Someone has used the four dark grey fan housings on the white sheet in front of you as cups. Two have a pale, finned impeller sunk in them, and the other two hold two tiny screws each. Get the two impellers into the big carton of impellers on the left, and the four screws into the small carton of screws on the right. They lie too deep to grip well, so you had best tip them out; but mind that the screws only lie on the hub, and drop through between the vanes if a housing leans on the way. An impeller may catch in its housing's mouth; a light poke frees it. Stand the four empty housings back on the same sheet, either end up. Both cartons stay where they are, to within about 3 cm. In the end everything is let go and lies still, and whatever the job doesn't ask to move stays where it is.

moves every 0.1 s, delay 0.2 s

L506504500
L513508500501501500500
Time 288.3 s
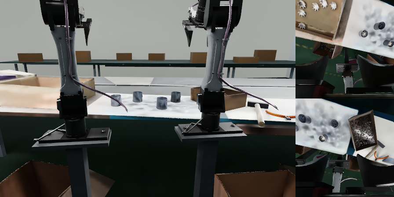C516 R557498469493588547599500513087 L422497457495586550599499513087

L531520501505504499500
L546526500509506499500
L559533495511509498500
L563538495513509497500
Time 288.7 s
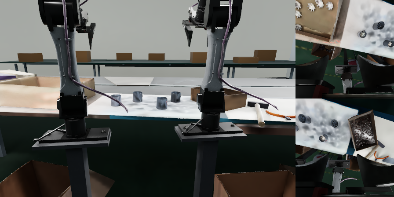C516 R557498469493588547599500513087 L428503459497585552600498509087

L564543495513510497500
L563545495513510496500
L562545495514510496500
L561545496515511497500
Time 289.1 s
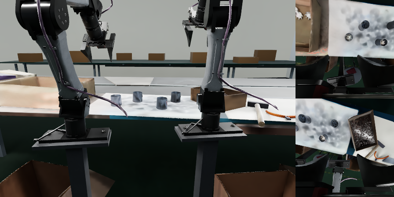C516 R557498469493588547599500513087 L454518459511573567599495489087

L560545496515511497500
L558545496515511498500
L556545496513510499500
L555544497512509500500
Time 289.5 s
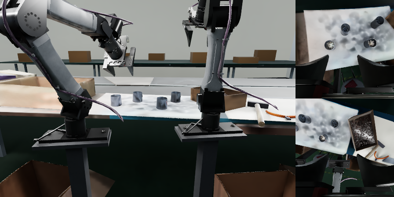C516 R557498469493588547599500513087 L478533460529557577595493469087

L553546497510508501500
L551545497509507502500
L544540497507505503500
L538535498506503504500
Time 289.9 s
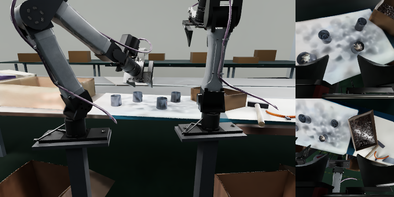C516 R557498469493588547599500513087 L498544460541543580590494457087

L525524499504501504500
L515515500503500504500
L508503502503500502500
L506496503504500500500
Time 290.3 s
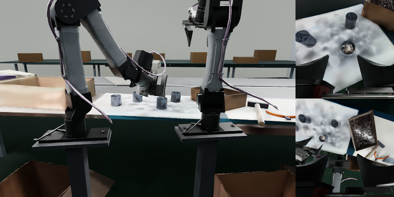C516 R557498469493588547599500513087 L510556459545541580588498452087

L506493503503500499500
L505495502
L505496501
L505496501
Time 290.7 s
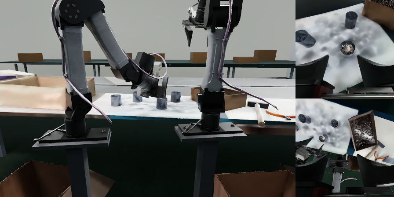C516 R557498469493588547599500513087 L511557459544540580588499452087

L504496501
L504495502
L503495502
L503496502
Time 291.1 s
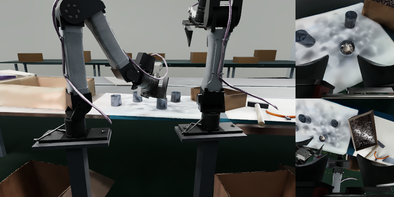C516 R557498469493588547599500513087 L511557459544540581588500452087

L502498501
hold
hold
hold
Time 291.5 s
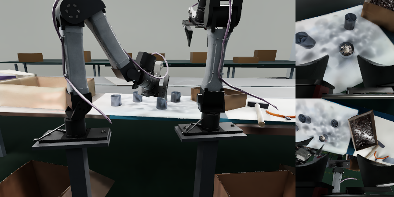C516 R557498469493588547599500513087 L512556460544539581588500452087

L507507504
L514515509
L516524513
L514527514
L510524514
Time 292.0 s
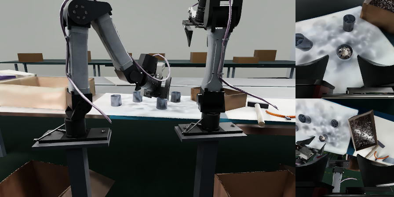C516 R557498469493588547599500513087 L515558462545537581588499452087

L507520514
L504513510
L500509508
L499505506
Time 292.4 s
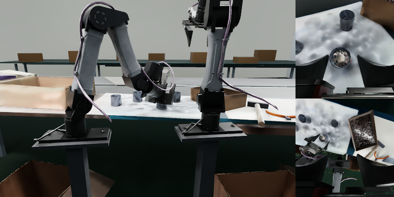C516 R557498469493588547599500513087 L520566466545538581588500452087

L498504505
L498504503
L498503503
L498503503499501500494
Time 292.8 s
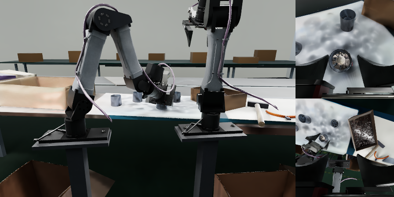C516 R557498469493588547599500513087 L520567467544538581588501452087

L498502502499501500494
L497503502499501500488
L498503501499501500488
L499503500499501500488
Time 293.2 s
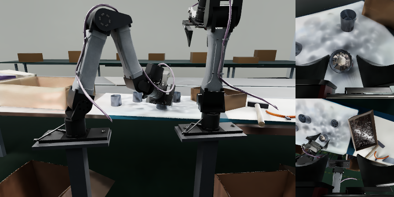C516 R557498469493588547599500513087 L520567468544538582588501452080

L499502499499500501488
L499501499500500501488
L499501499500500500488
L499501499500500500488
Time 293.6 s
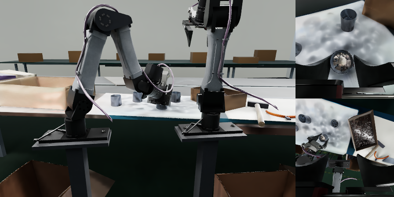C516 R557498469493588547599500513087 L520568468545538581588500452062

L499501499500500500488
L499501499500500500488
L499501499500500500494
L499501499500500500494
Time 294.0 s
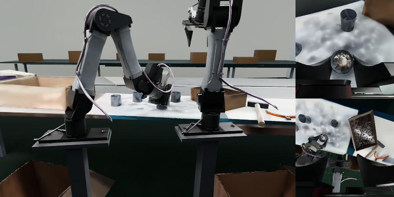C516 R557498469493588547599500513087 L520568468545538581588500452054

L499495499500500501494
L499488499500500501504
L499469499
L500451500
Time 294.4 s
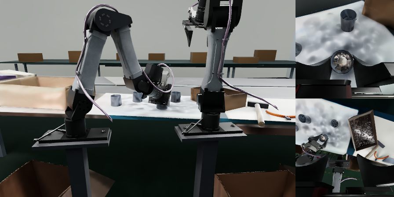C516 R557498469493588547599500513087 L520568468544539581588501452054

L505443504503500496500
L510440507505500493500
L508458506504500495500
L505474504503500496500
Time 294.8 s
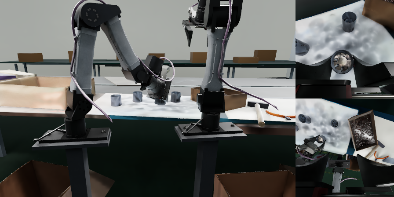C516 R557498469493588547599500513087 L519558467543542580587502452054

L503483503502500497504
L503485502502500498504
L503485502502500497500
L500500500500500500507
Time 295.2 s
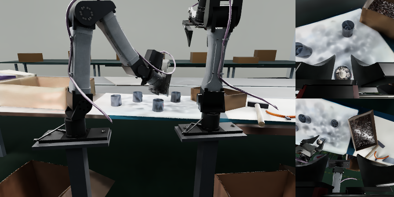C516 R557498469493588547599500513087 L519555467544541580587502452044

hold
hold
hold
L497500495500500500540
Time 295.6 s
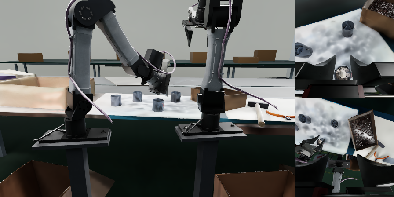C516 R557498469493588547599500513087 L519554467544541580587502452041

L494499489500500500540
L485494476500502499529
L476490463500502499507
L476498458500503499500
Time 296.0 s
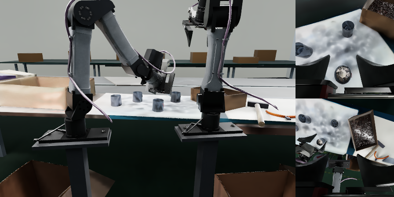C516 R557498469493588547599500513087 L518553466544540580587501451083

L480507461501503499500
L482517472
L485517480
L490510489
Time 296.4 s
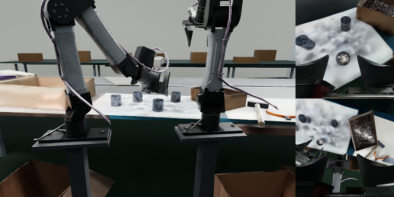C516 R557498469493588547599500513087 L512552455549538578585501447087

L493506494
L495504496
L495504496
L495504496
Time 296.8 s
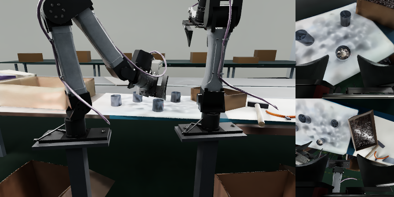C516 R557498469493588547599500513087 L511554452549538578584501447087

L495504496
L496503497
L497502498
hold
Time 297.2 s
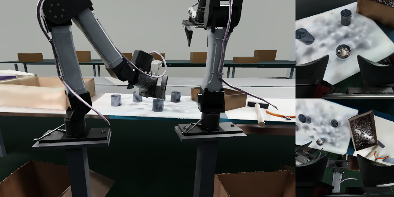C516 R557498469493588547599500513087 L510555451548539579585501447087

hold
hold
hold
L504508505
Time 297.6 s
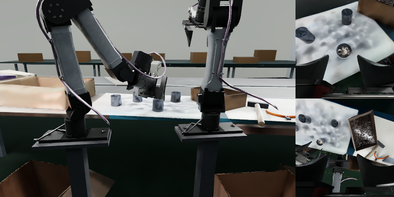C516 R557498469493588547599500513087 L509555451547539579586501448087

L508517510
L509530514
L509537516497501504500
L508532517497501503500
L510525516
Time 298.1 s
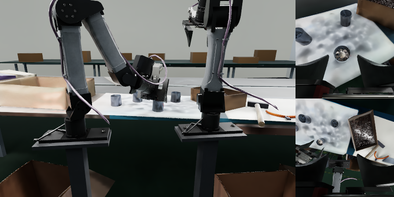C516 R557498469493588547599500513087 L512559454548536580586500449087

L512514514
L511508512
L508504509
L507503508
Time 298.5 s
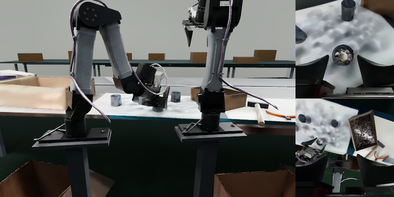C516 R557498469493588547599500513087 L513567457546539580586500450087

L507502508
L506502508
L506501507501502500494
L506501507501502500494
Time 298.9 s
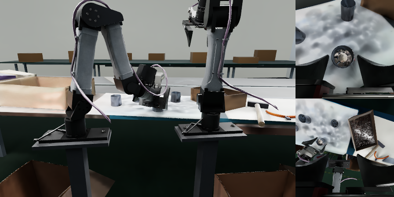C516 R557498469493588547599500513087 L513568457546539580586500450087

L505503506500502501488
L504502505500502501488
L503500503500501500488
L502501501500501501488
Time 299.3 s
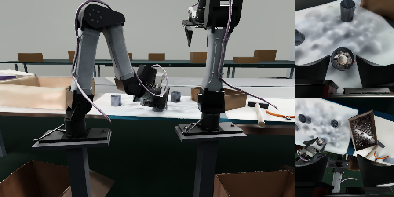C516 R557498469493588547599500513087 L514568459547538579586500449075

L500501500500500501488
L500501500500500500488
L499501500499500500488
L500501500499500500488
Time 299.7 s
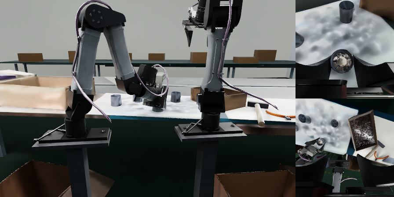C516 R557498469493588547599500513087 L515568459548538579585501448055

L500501500500499500494
L500501499500499500494
L499501499500499500494
L500501499499500500504
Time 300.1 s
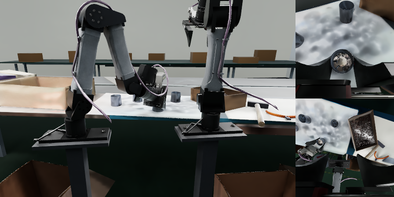C516 R557498469493588547599500513087 L515568459548538579585501448054

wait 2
L500493499
L500487499
L499469499
L500451500
L505443503504500495500
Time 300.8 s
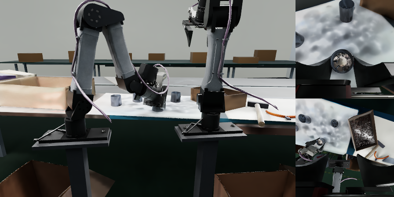C516 R557498469493588547599500513087 L514568459547542578585502448054

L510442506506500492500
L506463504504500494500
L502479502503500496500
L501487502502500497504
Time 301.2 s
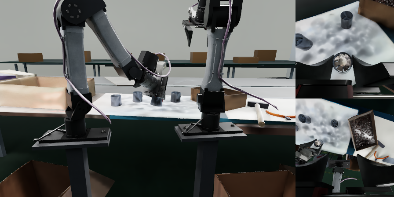C516 R557498469493588547599500513087 L515554459547541578585502448049

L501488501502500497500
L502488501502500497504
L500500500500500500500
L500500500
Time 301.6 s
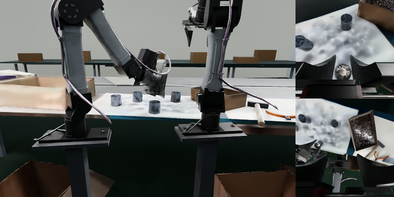C516 R557498469493588547599500513087 L515554459547541578585502448043

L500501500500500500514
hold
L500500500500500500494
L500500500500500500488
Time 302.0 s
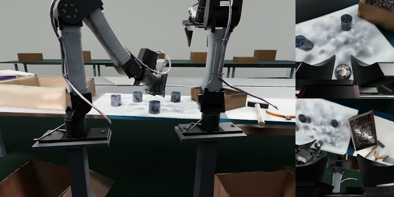C516 R557498469493588547599500513087 L514554459547541578585502448050

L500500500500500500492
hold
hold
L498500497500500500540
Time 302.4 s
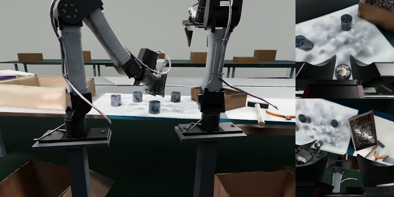C516 R557498469493588547599500513087 L514554459547541578585502448041

L496500494501501499540
L493501489501501499529
L489502484501501499507
L488508482500502499500
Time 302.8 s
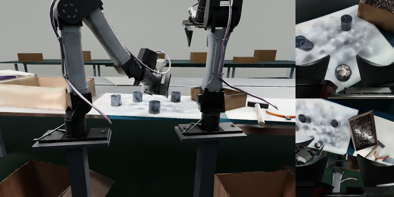C516 R557498469493588547599500513087 L514553459548540579585501448083

L489511484
L491519487
L493525488500501500500
L493531491
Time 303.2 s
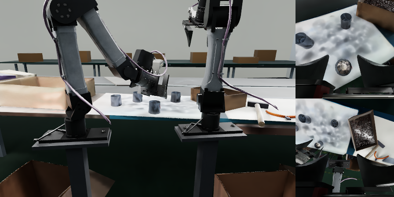C516 R557498469493588547599500513087 L512554455550538578584500446086

L491541492497500505500
L491539492497500506500
L492533493498500504500
L492526493498500504500
